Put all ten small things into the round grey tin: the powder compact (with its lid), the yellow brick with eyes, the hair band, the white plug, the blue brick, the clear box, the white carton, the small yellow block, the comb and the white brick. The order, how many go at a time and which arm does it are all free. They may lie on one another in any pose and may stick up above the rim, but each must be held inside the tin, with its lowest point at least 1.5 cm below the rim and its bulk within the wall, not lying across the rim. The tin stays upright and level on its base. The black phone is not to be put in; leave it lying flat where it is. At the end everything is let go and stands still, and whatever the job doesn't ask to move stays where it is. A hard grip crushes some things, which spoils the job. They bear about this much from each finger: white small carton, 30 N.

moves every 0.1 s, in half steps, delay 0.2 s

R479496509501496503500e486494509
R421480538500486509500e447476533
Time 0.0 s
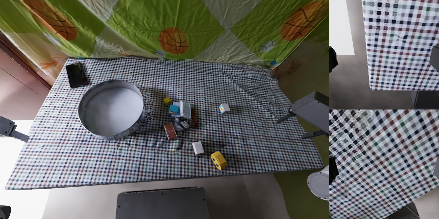C562 R642625299499600499577500436096e632606247 L378623281499600498600501507096e378607230

R349452568501470516500e401448561
R293414586505458516500e364418578
R261374585510450512500e348388579
R255338571514444507500e348362570
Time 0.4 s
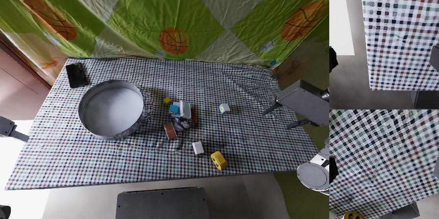C562 R614615311490599499588508452096e615595257 L378623281499600498600501507096e378607230

R275320550520444501500e360352551
R315326525523452494500e383360529
R364356506521464491500e414386514
R420410499513480493500e451428504
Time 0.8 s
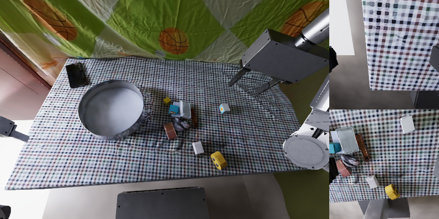C562 R571584322488599505598513487096e590572268 L378623281499600498600501507096e378607230

R471466499506492497500e482472500
R496494500
hold
hold
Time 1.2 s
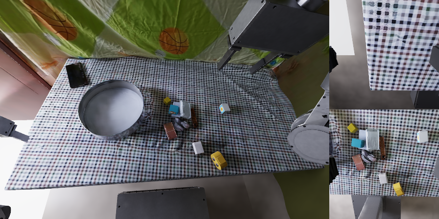C562 R557569322490599512600509501096e579559269 L378623281499600498600501507096e378607230

hold
R497518496e501512494
R490562484497496496500e503544477
R484616462496492491500e507582452
R478658439495488488500e514610426
R476682413492484489500e523624404
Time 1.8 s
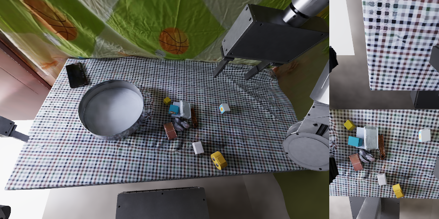C562 R555582318493599511600506504096e581569262 L378623281499600498600501507096e378607230

R475690388489482490500e530622387
R479678372489482492500e533608380
R482650371488482496500e533588384
R488612390490486497500e529562407
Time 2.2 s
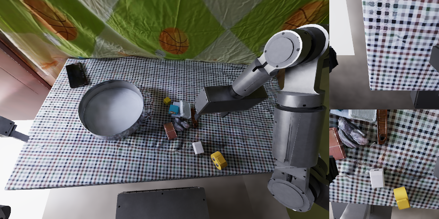C562 R549620297499600505599500516096e585591243 L378623281499600498600501507096e378607230

R494566429494492499500e519536442
R497524471e509514478
R499504493
hold
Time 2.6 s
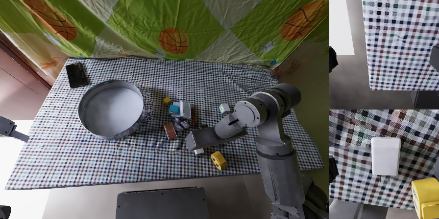C562 R547635281500600500597500523096e590601228 L378623281499600498600501507096e378607230

hold
hold
R500512500500502500461
R502524501500506500461
R503528499500506500484
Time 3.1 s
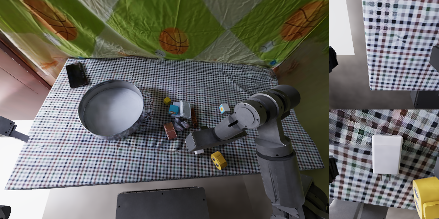C562 R547636281500600500597500523085e590602228 L378623281499600498600501507096e378607230

R501518498
R501514498e514506507
R500518500e518508509
R502520501
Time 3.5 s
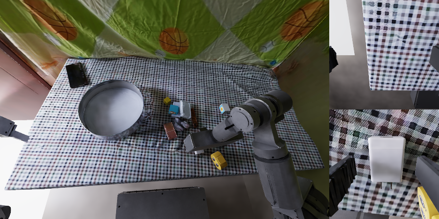C562 R547640281500600500598500520059e591603226 L378623281499600498600501507096e378607230

R501518498
R501514498
R500512500
R500512500
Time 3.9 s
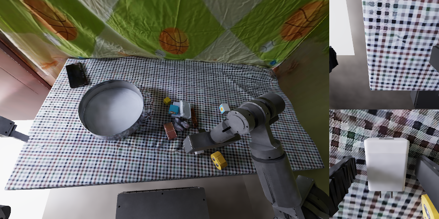C562 R548644281500600500598500520058e594604226 L378623281499600498600501507096e378607230

R500506500498500499471e509502509
R500500500498500499471e508502511
R501500503500500500490
hold
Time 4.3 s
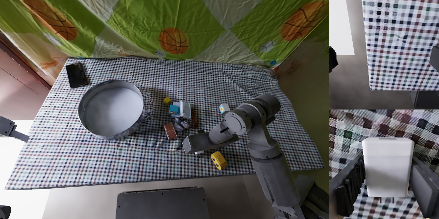C562 R547646281500600500598500520037e595605227 L378623281499600498600501507096e378607230

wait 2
R500488500500500500506
R500476500
R500472500
R500472500
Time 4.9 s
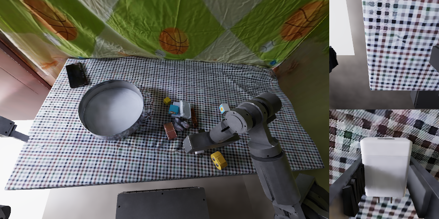C562 R548643281500600499598500520034e595604228 L378623281499600498600501507096e378607230

R499484502
R499496502
hold
hold
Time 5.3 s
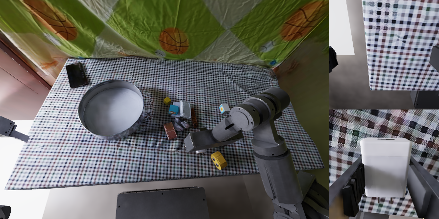C562 R548640281500600500598500520034e593603229 L378623281499600498600501507096e378607230

R489498508502496501500e496496503
R458494525506488505500e486488513
R417488547512476511500e473474526
R382480562517466516500e461462536
R356468569520460517500e451450542
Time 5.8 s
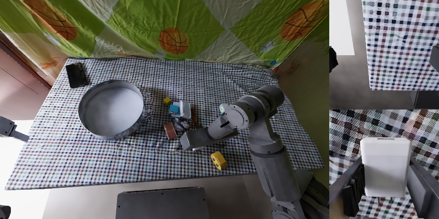C562 R541639285497600503596502527034e591601232 L378623281499600498600501507096e378607230

R338458569524456519500e446440546
R332452563526454520500e447434545
R336446554527456518500e449430541
R350444546526462516500e451428538
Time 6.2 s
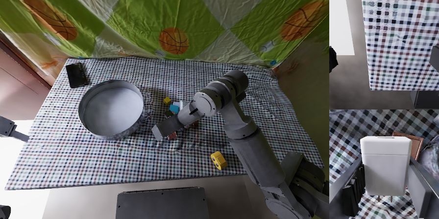C562 R509632300480597516582508556034e581590240 L378623281499600498600501507096e378607230

R370446538525468513500e457432530
R395452529521472511500e466442523
R423464518516480508500e476456517
R457478509510490503500e486474509
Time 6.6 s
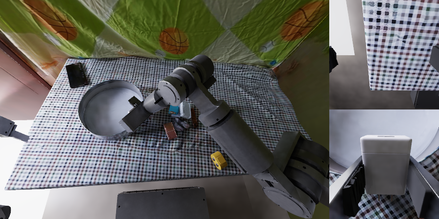C562 R478622309463589526563503578034e572576247 L378623281499600498600501507096e378607230

R485492503e494490503
hold
hold
hold
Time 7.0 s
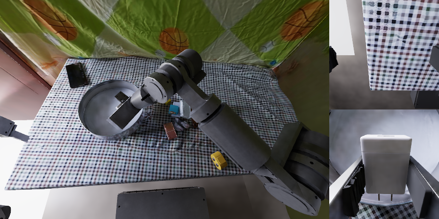C562 R470618311460587529558500582034e569571249 L378623281499600498600501507096e378607230

hold
R498536499e507510499
R496606498e515526497
R504620500e518528496
R507562499e510514498
R503514499
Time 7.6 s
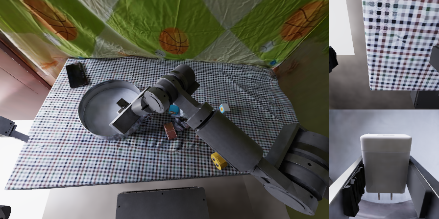C562 R469631311459586529557500582034e570573249 L378623281499600498600501507096e378607230

hold
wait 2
R502512501
R500524500
R500522500
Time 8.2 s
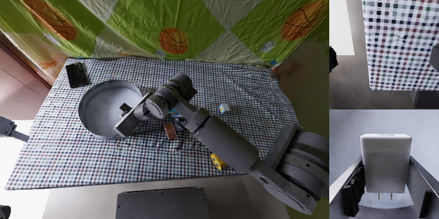C562 R470636311459587529557500582034e571575249 L378623281499600498600501507096e378607230

R500516500
R500508500500500500514
R501502498500500500513
hold
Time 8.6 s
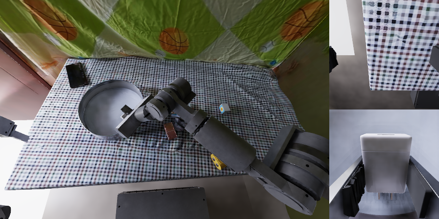C562 R470640311459587529558500582038e571575249 L378623281499600498600501507096e378607230

hold
hold
hold
R500488500
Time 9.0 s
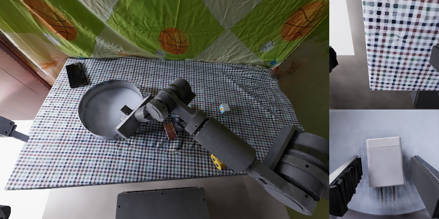C562 R470640311459587529558500582047e571575249 L378623281499600498600501507096e378607230

R500476500
R499472502
R499472502
R499472502
R500472500
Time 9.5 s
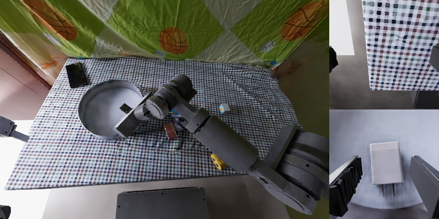C562 R470635311459587529557500582047e571575249 L378623281499600498600501507096e378607230

R500472500
R499472502
R499470502
R500470500
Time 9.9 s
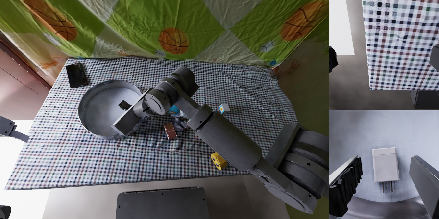C562 R470629311459587529558500582047e571574250 L378623281499600498600501507096e378607230

R500472500
R499472502
R499478502500500500489
R500484500500500500489e505496512
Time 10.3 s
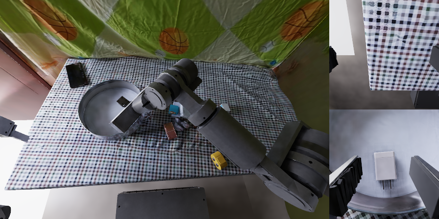C562 R470623311459587529558500582047e571572251 L378623281499600498600501507096e378607230

R500492500500500500495e506500510
R501498503
hold
hold
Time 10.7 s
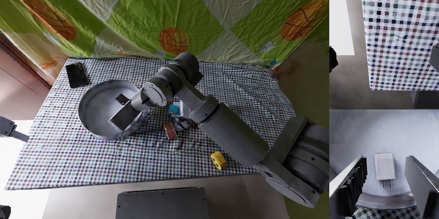C562 R470621311459587529558500582037e571572252 L378623281499600498600501507096e378607230

R511502501498502499500e505508498
R546508504492512498500e516526495
R594520511487528495500e531546489
R641532515482542491500e542560484
R681538516478552486500e551568477
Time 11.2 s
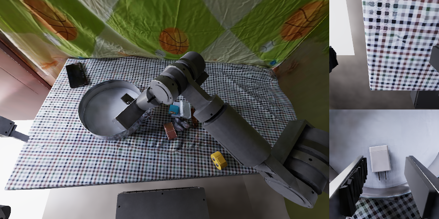C562 R481622312464589528566503575037e575577250 L378623281499600498600501507096e378607230

R708542512476560485500e555568472
R719542499476564485500e559566470
R707536489481562485500e554558470
R666528481484552487500e545544474
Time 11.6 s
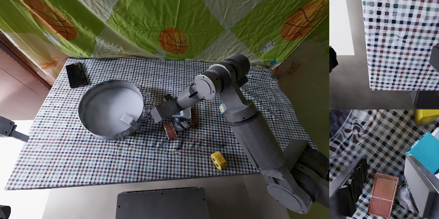C562 R518629314483596523589505545037e584589246 L378623281499600498600501507096e378607230

R600518485491532491500e528526485
R539508495497512496500e511510492
R507502499
hold
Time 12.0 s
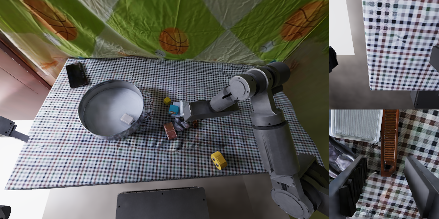C562 R547634311497598517599500514037e592597241 L378623281499600498600501507096e378607230

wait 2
R500512500511500501500
R500524500519500503500
R502520496511502501500
R504520497511502501500
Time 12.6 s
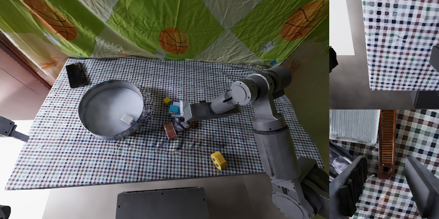C562 R547637311496597525599500515037e594600238 L378623281499600498600501507096e378607230

R502524501519502503500
R504520497512502502500
R502520496
R500524500
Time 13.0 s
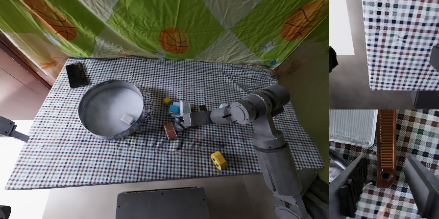C562 R547640311495594533599500513037e597604232 L378623281499600498600501507096e378607230

R500522500
R500514500
R500506500500500500480
R501502498500500500480
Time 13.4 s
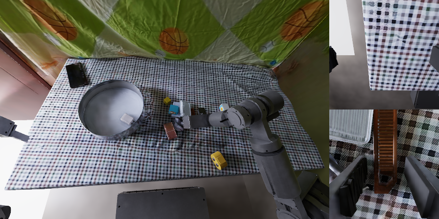C562 R547644312495594534599500513037e598606230 L378623281499600498600501507096e378607230

R501502498500500500492
hold
hold
hold
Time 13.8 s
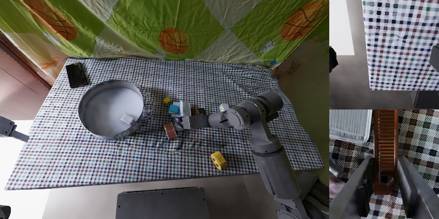C562 R547645311495594534599500513021e598606230 L378623281499600498600501507096e378607230

R500488500500500500506
R500476500
R499472502
R499472502
R499470502
R499472502
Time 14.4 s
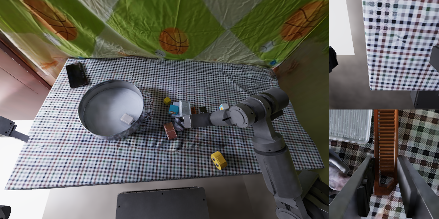C562 R548640311495594534599500513021e597605231 L378623281499600498600501507096e378607230

R500472500
R500472500
R499472502e500492518
R499472502e501492521
